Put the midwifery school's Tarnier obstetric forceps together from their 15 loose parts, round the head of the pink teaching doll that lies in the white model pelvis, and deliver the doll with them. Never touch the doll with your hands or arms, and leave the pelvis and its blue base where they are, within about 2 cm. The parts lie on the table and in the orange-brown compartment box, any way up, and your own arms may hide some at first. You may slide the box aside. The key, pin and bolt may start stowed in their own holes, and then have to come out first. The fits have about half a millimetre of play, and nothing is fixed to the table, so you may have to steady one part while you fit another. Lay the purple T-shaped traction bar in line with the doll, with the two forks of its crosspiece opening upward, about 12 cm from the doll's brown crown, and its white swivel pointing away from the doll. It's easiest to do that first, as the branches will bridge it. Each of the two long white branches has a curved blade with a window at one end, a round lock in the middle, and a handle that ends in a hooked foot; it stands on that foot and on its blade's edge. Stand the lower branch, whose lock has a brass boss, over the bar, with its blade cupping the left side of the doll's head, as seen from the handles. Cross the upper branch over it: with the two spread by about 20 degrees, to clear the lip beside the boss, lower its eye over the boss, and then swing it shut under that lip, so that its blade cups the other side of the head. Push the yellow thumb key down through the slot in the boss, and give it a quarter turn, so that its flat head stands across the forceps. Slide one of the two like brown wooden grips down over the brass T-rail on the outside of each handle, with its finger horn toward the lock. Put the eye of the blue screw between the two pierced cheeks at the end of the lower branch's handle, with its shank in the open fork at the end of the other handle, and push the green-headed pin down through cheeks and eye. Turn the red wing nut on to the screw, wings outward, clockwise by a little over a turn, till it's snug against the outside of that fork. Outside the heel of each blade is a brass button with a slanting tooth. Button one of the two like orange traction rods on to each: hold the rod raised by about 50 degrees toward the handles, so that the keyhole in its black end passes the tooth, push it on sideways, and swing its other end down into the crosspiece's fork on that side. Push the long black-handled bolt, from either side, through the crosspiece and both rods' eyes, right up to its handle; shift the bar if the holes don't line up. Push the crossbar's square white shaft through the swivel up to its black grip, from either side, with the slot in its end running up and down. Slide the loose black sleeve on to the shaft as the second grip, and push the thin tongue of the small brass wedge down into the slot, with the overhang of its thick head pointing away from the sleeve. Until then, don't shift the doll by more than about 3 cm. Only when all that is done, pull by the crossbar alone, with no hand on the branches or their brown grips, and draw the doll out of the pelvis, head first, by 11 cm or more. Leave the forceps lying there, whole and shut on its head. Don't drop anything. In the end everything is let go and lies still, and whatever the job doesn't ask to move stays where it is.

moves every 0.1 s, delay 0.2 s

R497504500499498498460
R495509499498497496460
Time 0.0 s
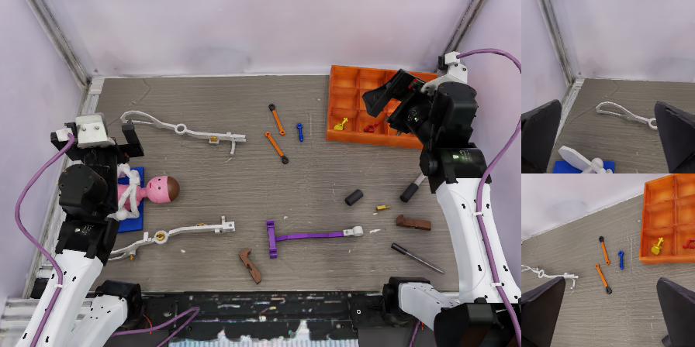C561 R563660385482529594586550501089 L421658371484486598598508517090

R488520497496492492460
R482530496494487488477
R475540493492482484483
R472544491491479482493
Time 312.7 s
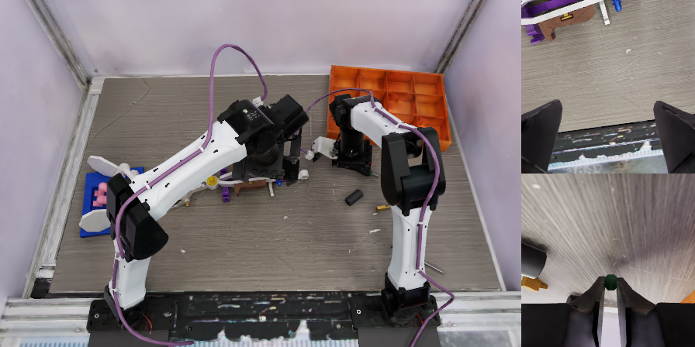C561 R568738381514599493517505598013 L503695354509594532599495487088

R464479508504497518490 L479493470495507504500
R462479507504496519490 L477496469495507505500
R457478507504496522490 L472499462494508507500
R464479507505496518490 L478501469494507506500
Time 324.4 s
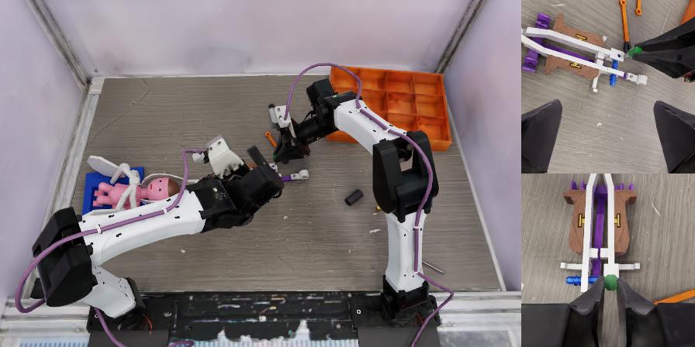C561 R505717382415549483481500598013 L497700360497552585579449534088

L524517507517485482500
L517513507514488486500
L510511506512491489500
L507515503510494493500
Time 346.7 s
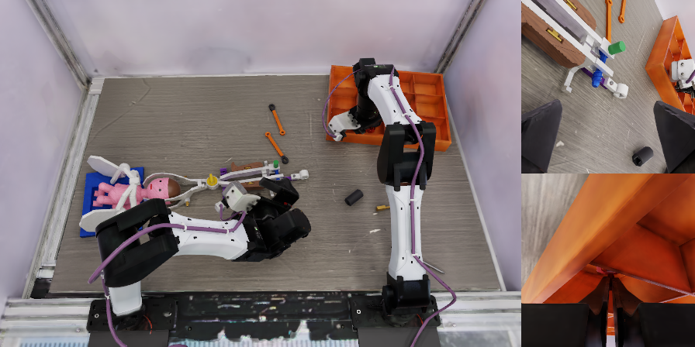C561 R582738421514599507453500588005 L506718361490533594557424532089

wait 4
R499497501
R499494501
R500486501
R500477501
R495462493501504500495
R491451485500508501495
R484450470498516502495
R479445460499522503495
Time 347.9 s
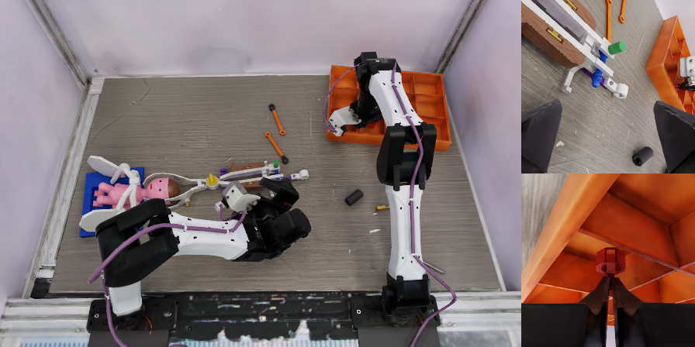C561 R582732422514599508454499589005 L506718361490533594557424532089

R473452453499525504495
R472452450500525504495
R479456459502522503495
R482461460502524503495
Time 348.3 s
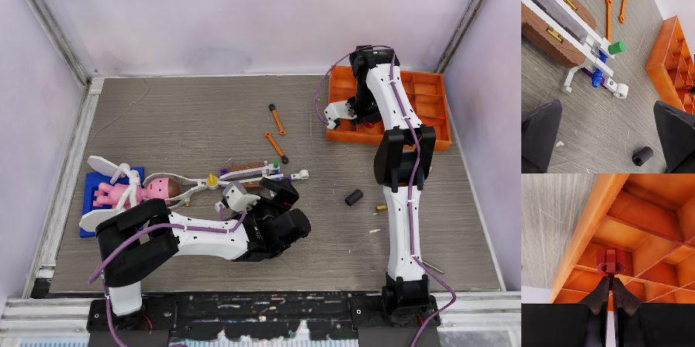C561 R577723413513599503470501595005 L506718361490533594557424532089

R482468459501526503495
R478475457500529502495
R475477458500530502495
R473482464501531502495
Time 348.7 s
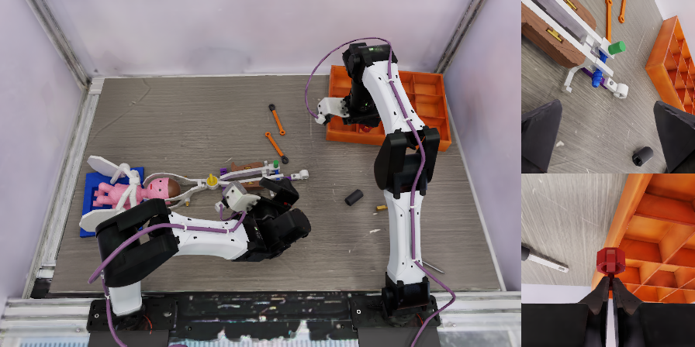C561 R571715403512599501491500600005 L506718361490533594557424532089

R473487468502531502495
R474495474501532501495
R473500479501532501495
R471507487501532500495
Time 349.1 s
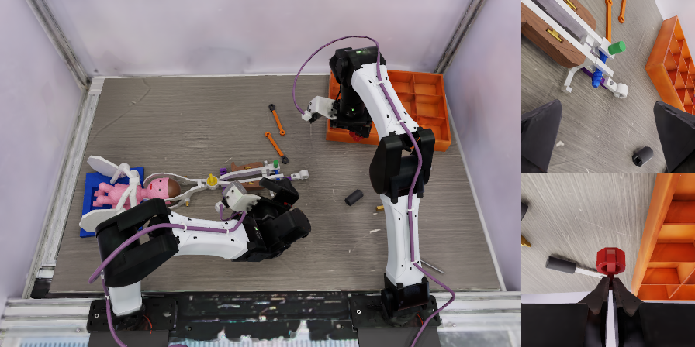C561 R563714394511599496520502598005 L506718361490533594557424532089

R469517493501532500495
R467527497500531499495
R467532497499530498495
R474522499500523499495
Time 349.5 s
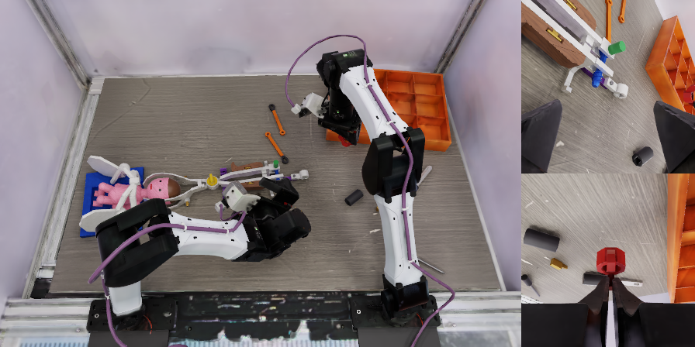C561 R556718393510599494543501590005 L506718361490533594557424532089

R476517500502521499495
R480512499502519499495
R481511500502518499495
R481512501502515499495
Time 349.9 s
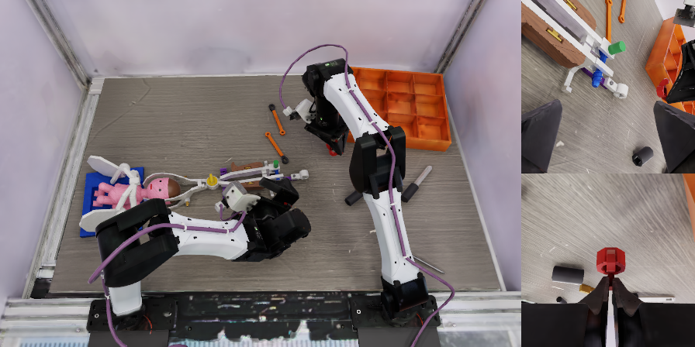C561 R549728392510599489563502578005 L506718361490533594557424532089

R484509499501511499495
R488507498501508499495
R490504500502506500495
R492504501502504500495
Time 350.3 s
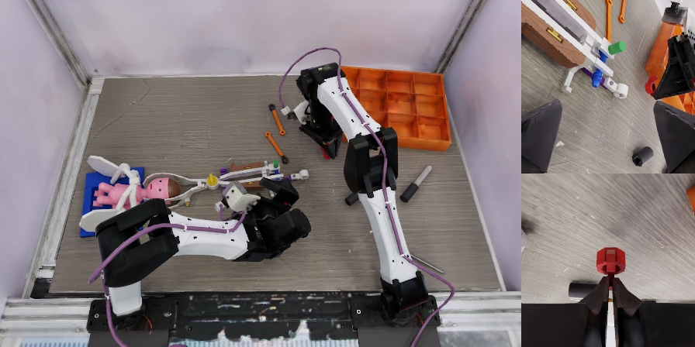C561 R545733392510599487571501570005 L506718361490533594557424532089

R492507500502504500495
R493509499501503500495
R493511498500503500495
R493507499
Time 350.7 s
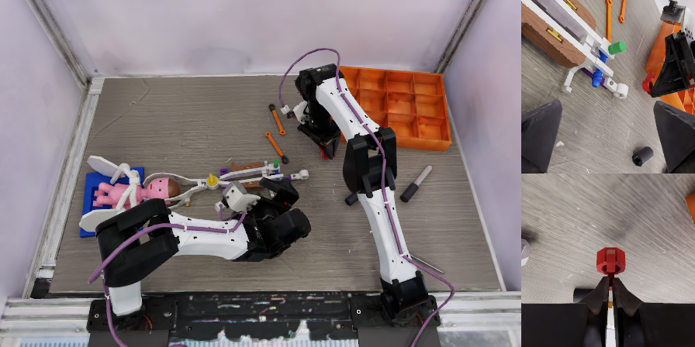C561 R545734393510599488574501568005 L506718361490533594557424532089

R493504499
R494503497
R495503497
R495502496
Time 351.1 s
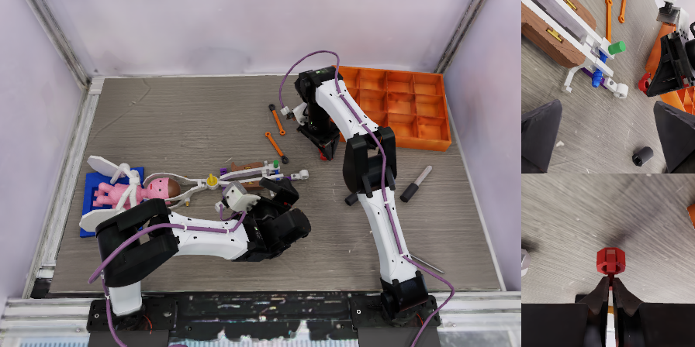C561 R544736393509599489574500567005 L506718361490533594557424532089

R495501498
R497500498
hold
hold
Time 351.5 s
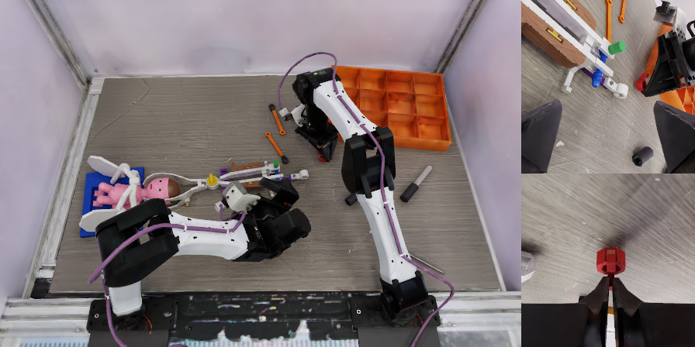C561 R542736392509599489575500567005 L506718361490533594557424532089

hold
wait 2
R501502500
R501504500499500499495
R501506500
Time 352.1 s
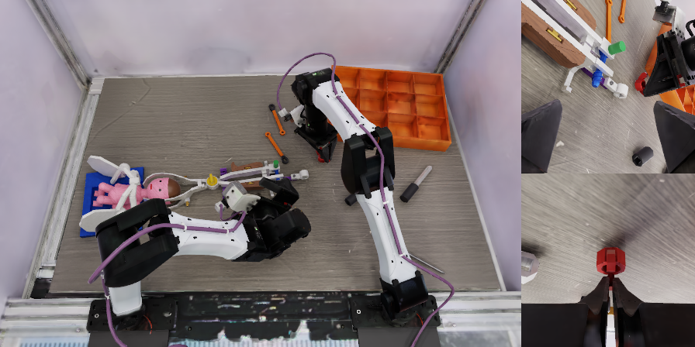C561 R542737392510599488575501566005 L506718361490533594557424532089

R500506501
R500505501
R500503502
R501503501
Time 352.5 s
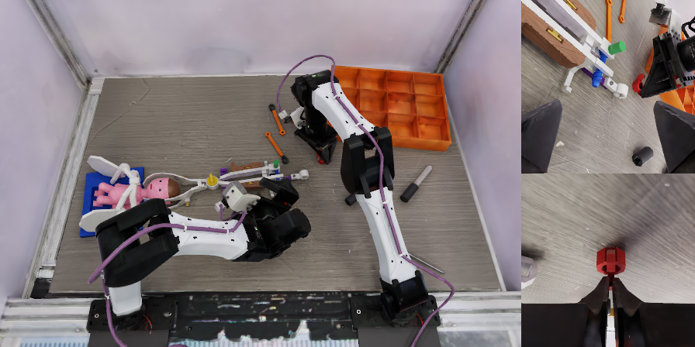C561 R542738392510599487575501566005 L506718361490533594557424532089

R501502501
R501502501
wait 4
R500501500499500499520
R500501500499500499520
R500501500499500499518
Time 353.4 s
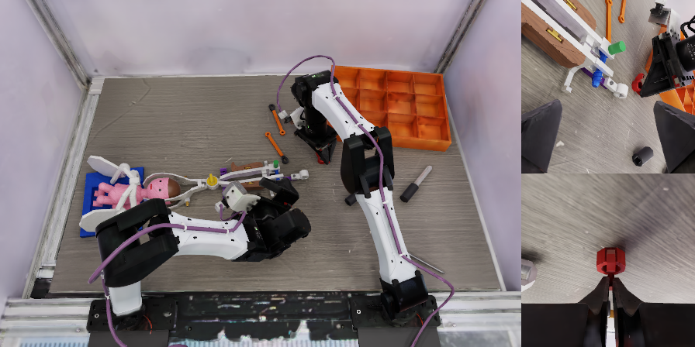C561 R542738392510599488575501566006 L506718361490533594557424532089

R500497499
R500493500
R500493501
R500495500
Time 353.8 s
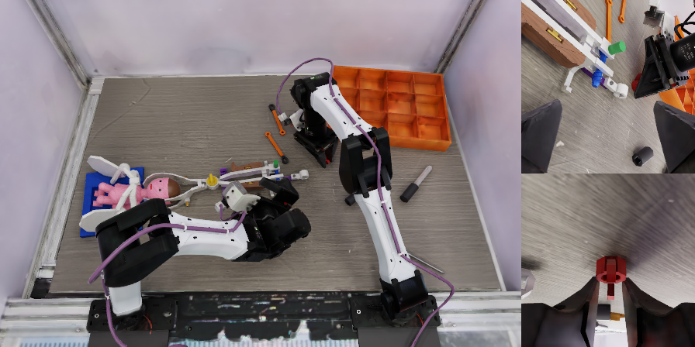C561 R542740392510598486575501566024 L506718361490533594557424532089

R500495500
R500496500
R499492501
R499487502
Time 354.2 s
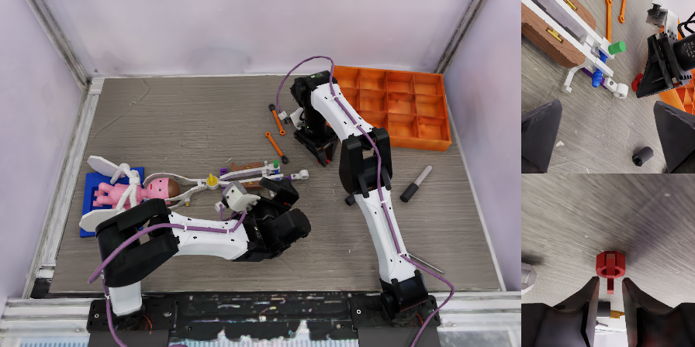C561 R542739392510598486575501566024 L506718361490533594557424532089

R499488502
R500496499
R501504494497500499500
R501507495497500499500
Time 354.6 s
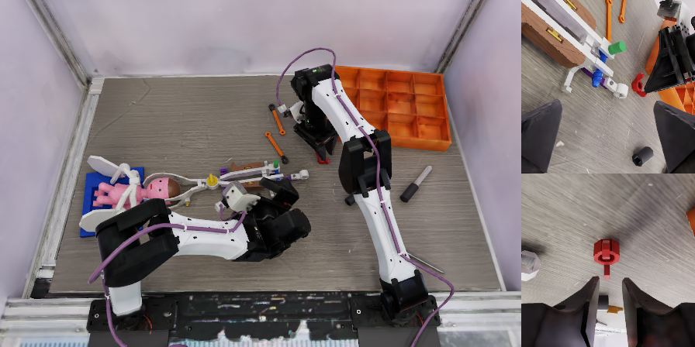C561 R542734394509599490575500566024 L506718361490533594557424532089

R500507496
R500506497
R500505498
R500504499
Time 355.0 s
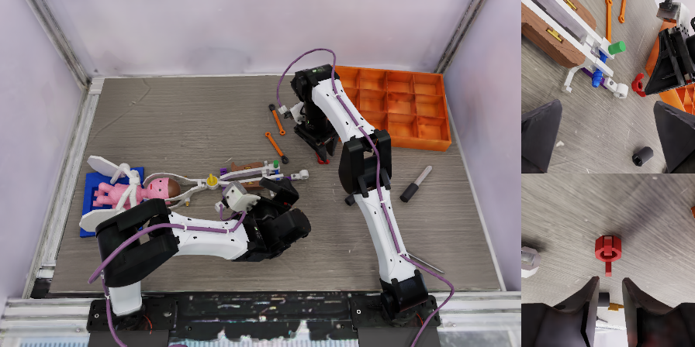C561 R542735393510599488575501566024 L506718361490533594557424532089

R499503501
R499502501
R499501502
R499500502
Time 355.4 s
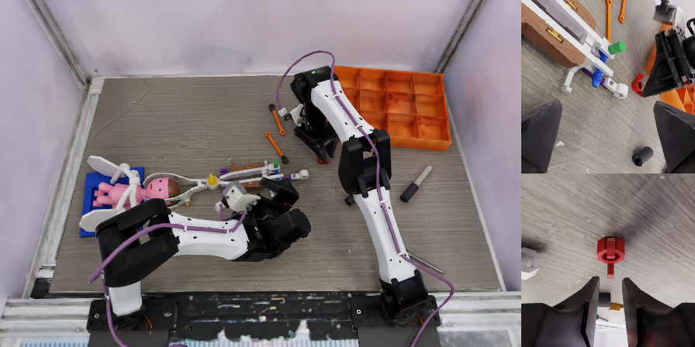C561 R542736392511598486575501566024 L506718361490533594557424532089

R499499502
R499499502
hold
hold
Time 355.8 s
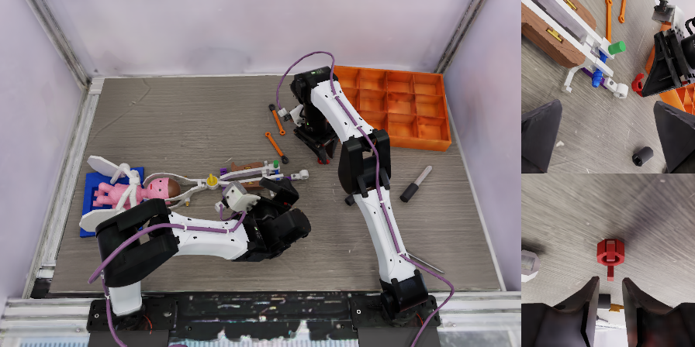C561 R542736392511598486575501566024 L506718361490533594557424532089

hold
R500496501 L503500502499502502483
R500493500 L506501503498503504483
R501479499502499502500 L513501506495509508488
R503466496503497504500 L522502509493513512500
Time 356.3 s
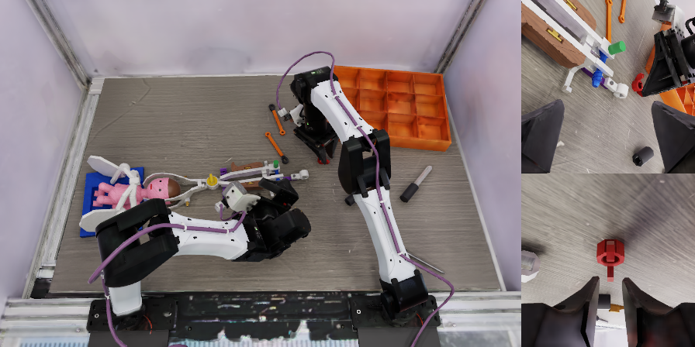C561 R542736393510599487575501566024 L506718361490533594558425532073

R505453492504496507500 L525500512492515513500
R507440489507494510500 L525500514493516512500
R508432488509493512500 L523503513493516513500
R506445493509494511500 L518505509495513510500
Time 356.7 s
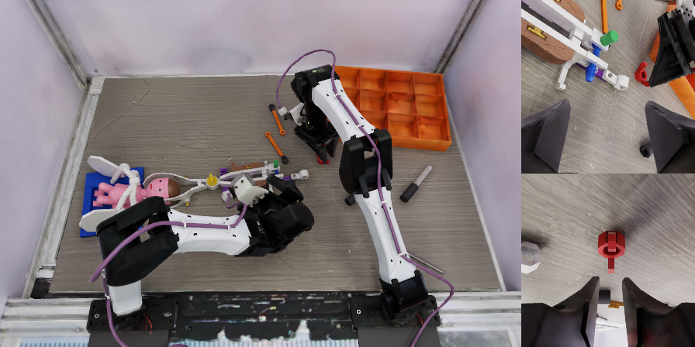C561 R543730390509599487574502567024 L512717363497538593569434529072

R507451494509494511500 L519503510496513509500
R510459490507494510500 L519502511497514509500
R512457484507493511500 L522500513497515509500
R509461489508494510500 L519498513498512506500
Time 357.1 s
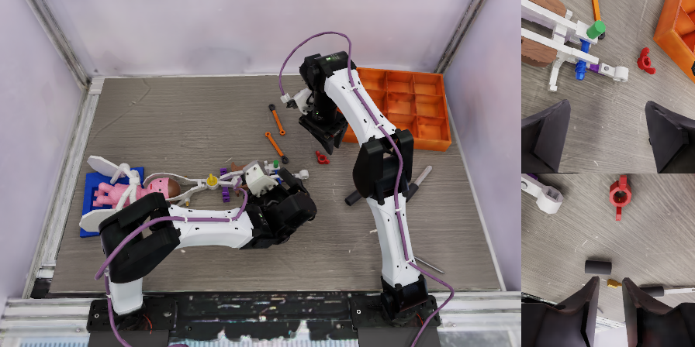C561 R543716387501600495570503572024 L515718364503542591579444523072

R509456487510493511500 L520498512499513506500
R509457484511492511500 L520499512500514507500
R511458477510491512500 L522499515500515508500
R509464484509493510500 L519498514500512506500
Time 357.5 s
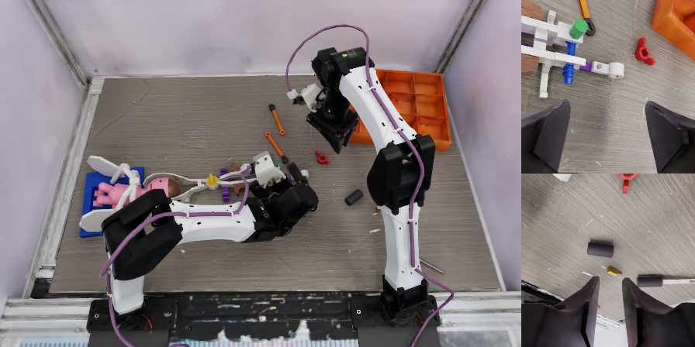C561 R546705382494600500565504575024 L519718367510545589586451515072

R508464483511493511500 L519497514501513506500
R508467479512492511500 L520497514502514506500
R510468471512490511500 L522498516502516506500
R508470479511492510500 L519498515502513504500
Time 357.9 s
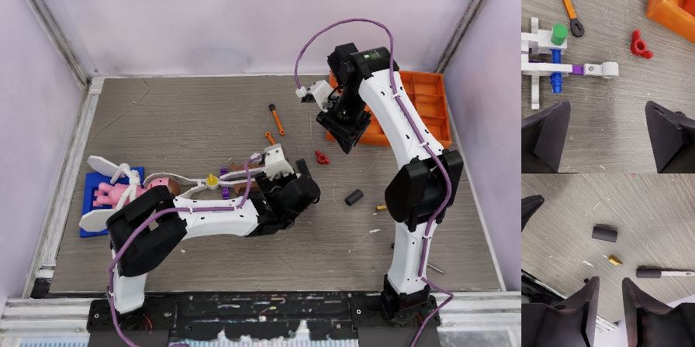C561 R549696375487599506561503579024 L522719369516546587591459505072

R503476491510494508500 L521498517504516506500
R500489501506496506500 L524498520506519508500
R499499503502497504500 L528499524508523509500
R500500503502498504500 L529500526509525510500
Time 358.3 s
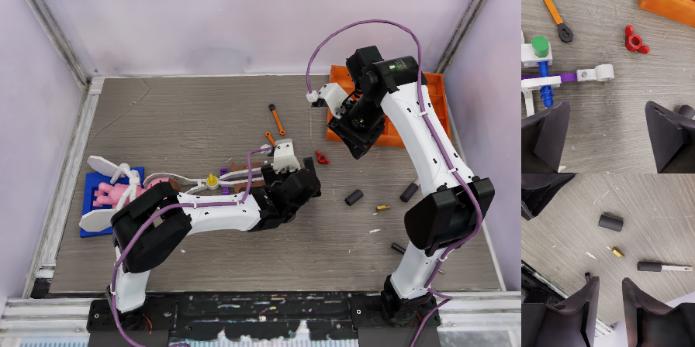C561 R551688368481597514557499582024 L525720371522547585594467495072

R500500503502499503500 L528500526511526510500
R501500503502499503500 L529499526513526510500
R501498503502499503500 L529498527515526509500
R500497502 L528497527517526508500
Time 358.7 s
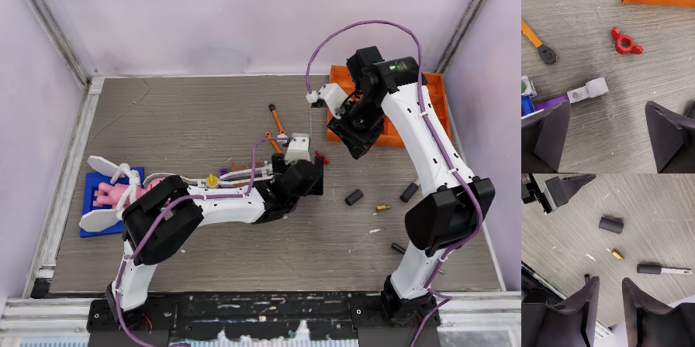C561 R551689369479597514556500583024 L530724377534547582594482471072

R499496500 L526496528518525508500
R499497499 L525495528519525507500
R500497498 L523491523516519503500
R500497498 L520493517513514500500
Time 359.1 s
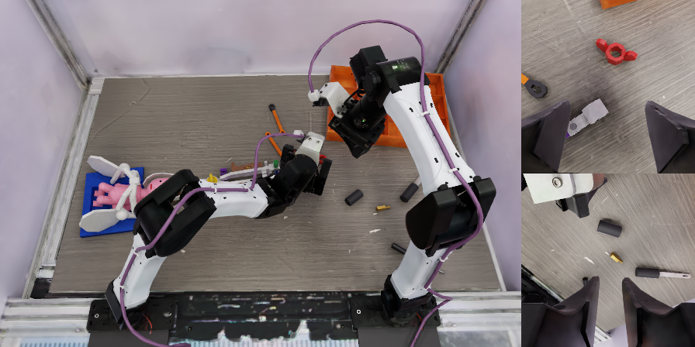C561 R551689370477596514555501584024 L534729383545544578587499450072

L517494513510510497500
L515496511508508496500
L513497511507506495500
L511498511506505495500
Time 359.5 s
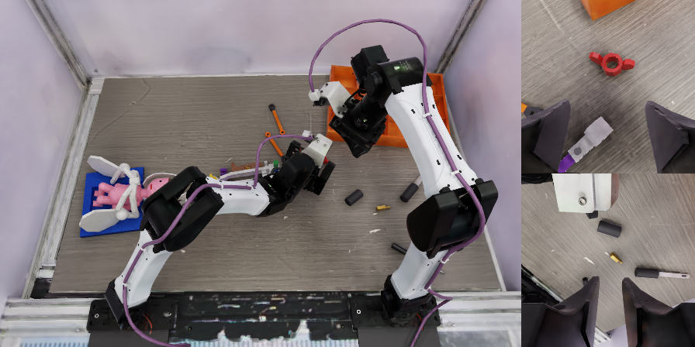C561 R551688369477596515555500584024 L536731385551540576581507442072

L510498511506504495500
L509499511505504495500
L509500510505504495500
L508498510504504495500
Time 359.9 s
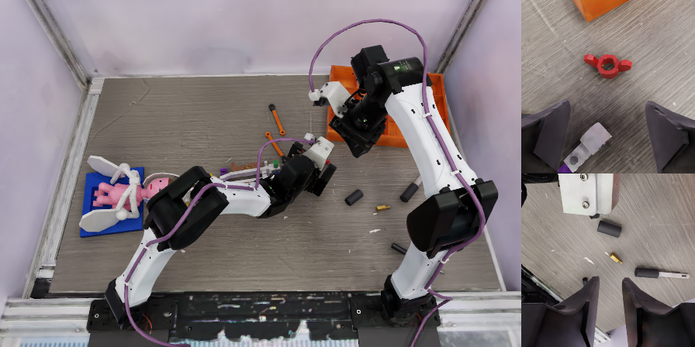C561 R551688369477596515555500584024 L537734385553539576580509440072

L508495509504503495500
L507493508504503495500
L507492508504502495500
L507492508503502495500
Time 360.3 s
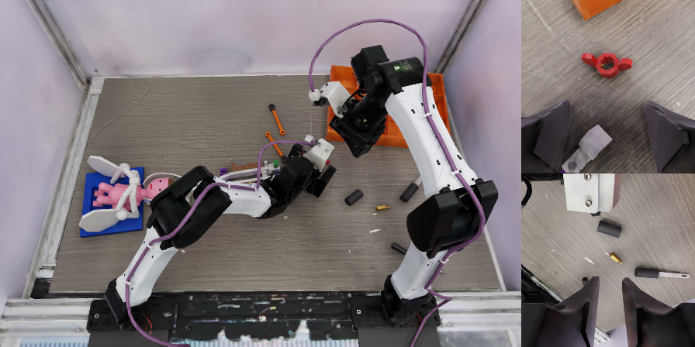C561 R551688369477596515555500584024 L538735386553538575579510439072

L507493507503502495500
L506494506502502496500
L506493505502501496500
L505493504502501497500
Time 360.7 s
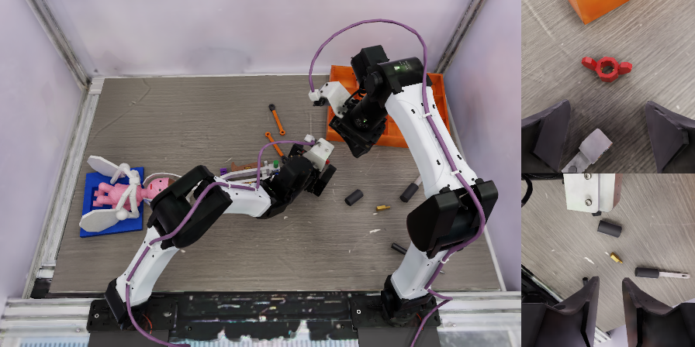C561 R551688369477596515555500584024 L538735387555536575578509439072

L504493502
L502497501
hold
L499502499
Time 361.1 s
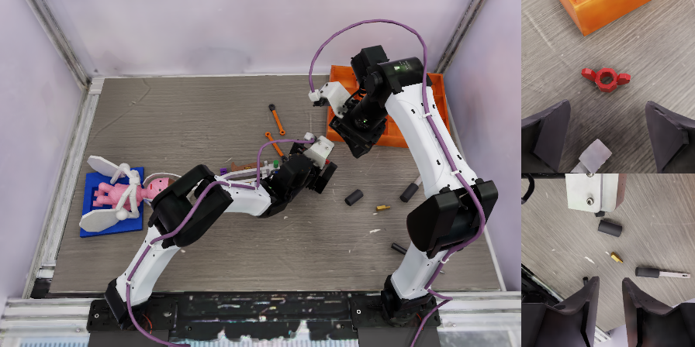C561 R551688369477596515555500584024 L540733388557533575578508438072

L499502499
L499502499
L499502500
L499502499
L499502499
L499502499
L499502499
L499502499
L499502499
L499502499
L499502499
L499502499
R500500501500500499540 L499498499499500501517
R500500501500500499540 L499494499499500501517
R500500501500500500533 L495481499498500499512
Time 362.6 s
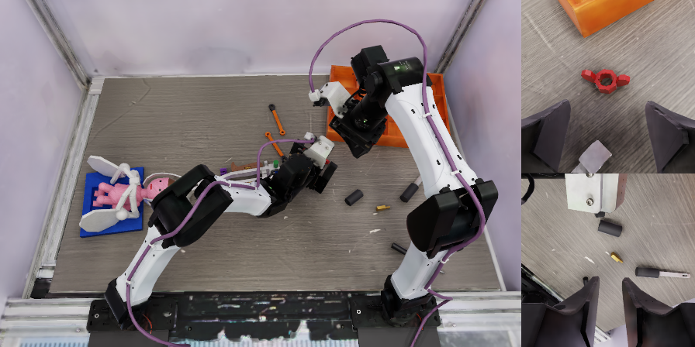C561 R551688369477596515555500584036 L540733388557533575578508438077

R501501501500501500508 L492467500496499497500
R500503501499503500505 L481456500492497491500
R499504502498505501500 L470446500488495485500
R498504502498505501500 L473453499490496485500
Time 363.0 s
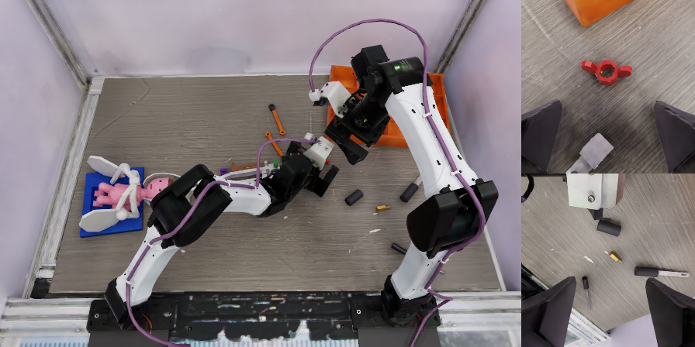C561 R551688369477596515555500584069 L538733387556538574578507438089

R498507504496511501500 L468464495487495485500
R496508506495516502500 L467476490483495485500
R495511508494522502500 L462483481479495484500
R495513509493525503500 L459477480478494482500
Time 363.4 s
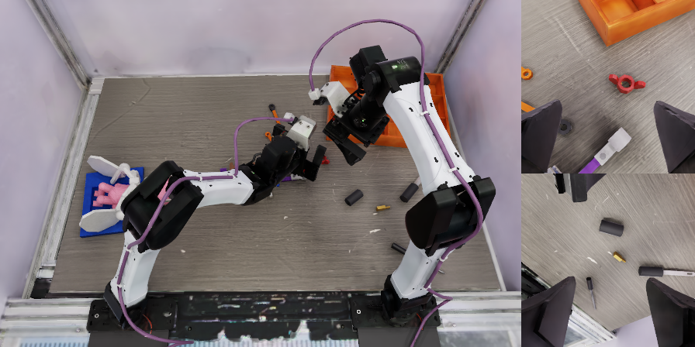C561 R551689370478597514559502580069 L530720389556536574581492442089

R496514510493528503500 L460471479479493480500
R496513512494529503500 L462471477479493479500
R496512513495530502500 L463478473479493479500
R495512514495530502500 L464485471478494480500
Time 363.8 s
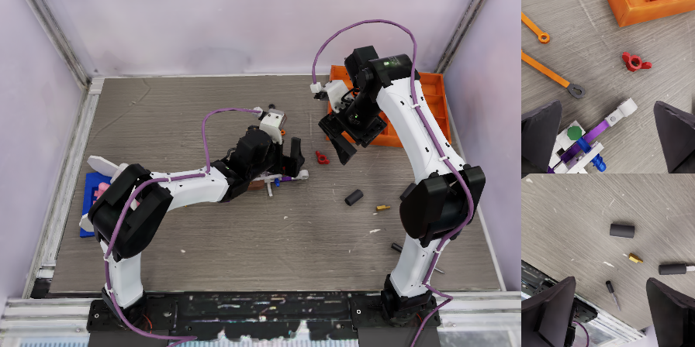C561 R549694372480597510577510563069 L515713385557542571582467454089

R495513514495530502500 L464492469477493481500
R495513515495531502500 L466495468477493481500
R496514515495531502500 L467497466477493481500
R495514516495531502500 L468499464478493480500
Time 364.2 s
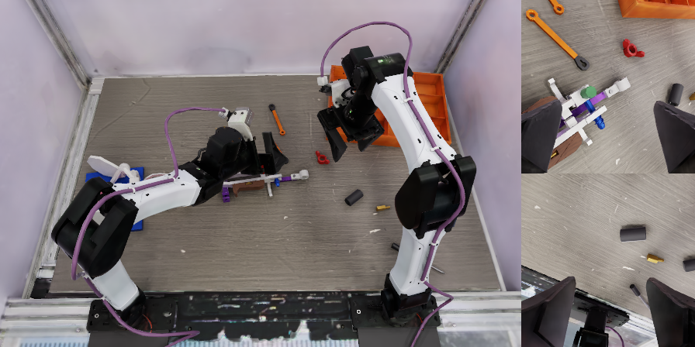C561 R548698375481598508591514540069 L503710379558545568578446469089

R495514516495530501500 L470500464478493480500
R495515517495530501500 L472501463478492480500
R496515517495530501500 L474502463478492480500
R496516517495531501500 L475503463478492481500
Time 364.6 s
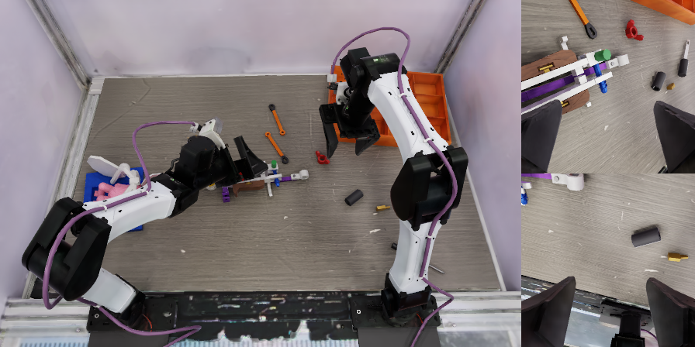C561 R546703378483598506597516516069 L493710372559548565571431486089

R497516517495531500500 L476505463478492481500
R496516518495531500500 L478506463478492481500
R496516518495531500500 L486505471483495486500
R497516518495531500500 L494503480488498490500
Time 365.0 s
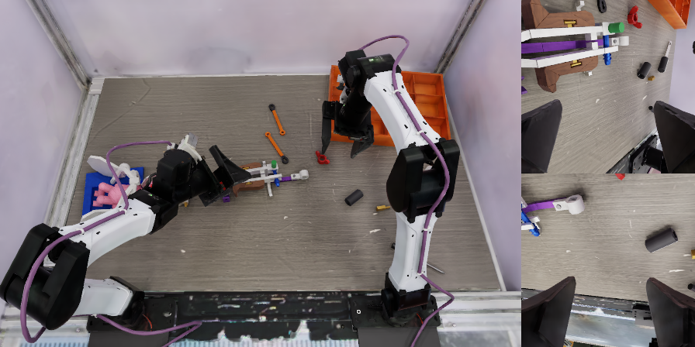C561 R545708382484599503598516485069 L483711362562549561557418509089

R499517518495531499500 L500501489493500494500
R499517518495531499500 L501502492495501496500
R499518518495531499500 L500503493496500498500
R499519518495531499500 L499503493497500498500
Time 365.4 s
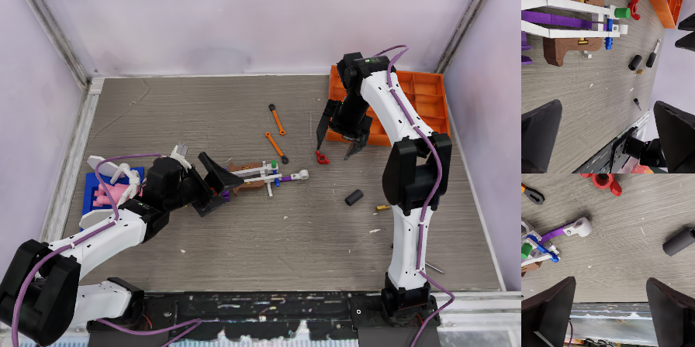C561 R544714386485599501590514459069 L482711359564549559550415516089

R500519518495531498500 L499504494
R501519519495530498500 L499503495
R502519518495529498500
R503517516496526498500 L500497500
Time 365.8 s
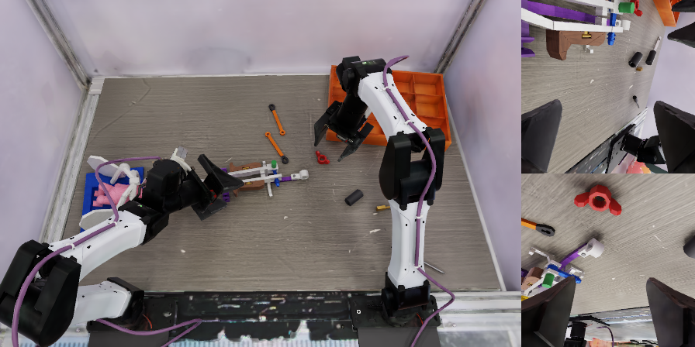C561 R543720390486599498576509435069 L482713357564550558549415519089

R503515514496523498500 L500498501
R503509510498517498500
R503507509499514498500
R504507508499512498500
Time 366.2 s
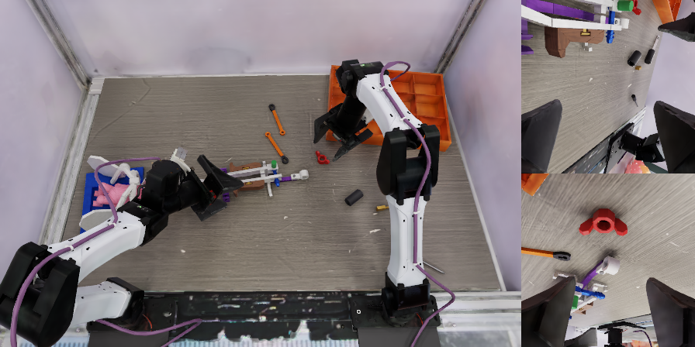C561 R543724394487599496560505420069 L482712357565550558549415519089

R505509508498513498500
R505511508497513498500
R505512508497513498500
R505509506498510498500
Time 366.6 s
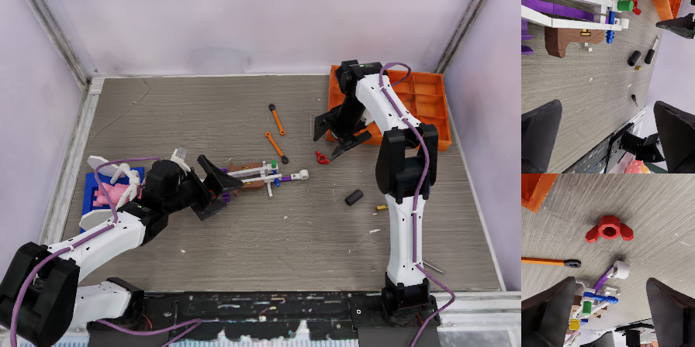C561 R543726395488599496552503415069 L482712357565550558549415519089

R505505504499507498500
R505502503500505498500
R505502503500504499500
R505502502500503499500
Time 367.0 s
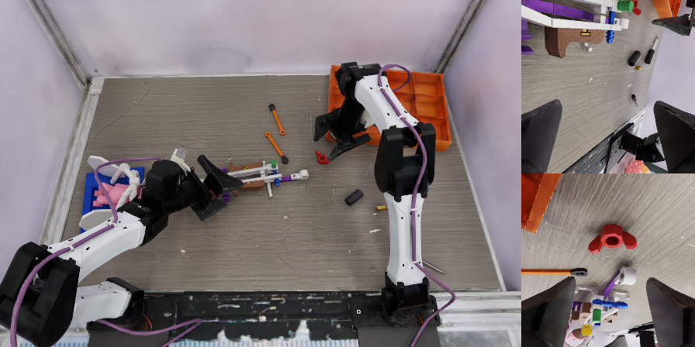C561 R543728396488599495546501411069 L482712357565550558549415519089

R505502502
R504502501
R503501500
hold
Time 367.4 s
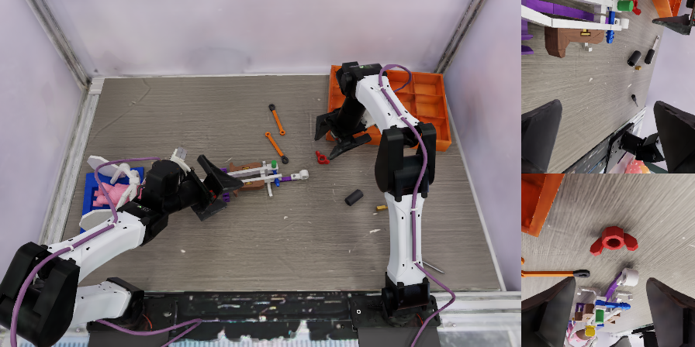C561 R544728397488599496544501410069 L482712357565550558549415519089

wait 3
R500509499
R499516498
R499519497
R499519497
